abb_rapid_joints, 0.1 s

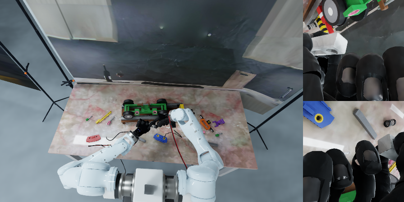R joints -58 -63 56 -89 -17 11 64, 398 -17 179, -63 70 -34, -64 -22 73, 11, tips -23 -130 201, 0 -150 183, -7 -127 125, 12 -123 117, 18 -112 91. L joints 81 -44 -38 -114 82 18 9, 401 14 191, 38 -58 -72, 72 -30 63, 34, tips -13 124 212, 6 157 201, 4 121 123, 13 120 110, 28 119 94. Camera -91 -23 1274, 54 3 -84, 5 -100 0
T_ROB_R: MoveAbsJ [-58.3,-62.6,55.7,-88.5,-17.1,11.5,64.2], vmax, fine, tool0;
T_ROB_R: g_MoveTo 10.6;
T_ROB_R: Set_thumb [-23.1,-130.1,200.7];
T_ROB_R: Set_index [-0.3,-150.2,182.9];
T_ROB_R: Set_middle [-6.5,-127.1,124.5];
T_ROB_R: Set_ring [12.3,-123.0,116.7];
T_ROB_R: Set_little [18.3,-112.1,91.2];
T_ROB_L: MoveAbsJ [81.5,-43.6,-37.8,-114.3,82.3,18.3,8.6], vmax, fine, tool0;
T_ROB_L: g_MoveTo 34.3;
T_ROB_L: Set_thumb [-13.2,124.4,212.0];
T_ROB_L: Set_index [5.6,157.3,201.4];
T_ROB_L: Set_middle [4.2,120.8,123.3];
T_ROB_L: Set_ring [12.6,119.8,109.9];
T_ROB_L: Set_little [28.5,118.7,94.2];

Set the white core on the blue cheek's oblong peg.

T_ROB_R: g_MoveTo 0.0;
T_ROB_R: Set_thumb [-23.2,-130.0,200.7];
T_ROB_R: Set_index [-0.6,-150.6,183.2];
T_ROB_L: MoveAbsJ [81.5,-43.8,-37.7,-114.0,82.8,18.6,8.9], vmax, fine, tool0;
T_ROB_L: g_MoveTo 0.0;
T_ROB_L: Set_thumb [-3.7,132.4,207.9];
T_ROB_L: Set_index [10.2,147.4,194.5];
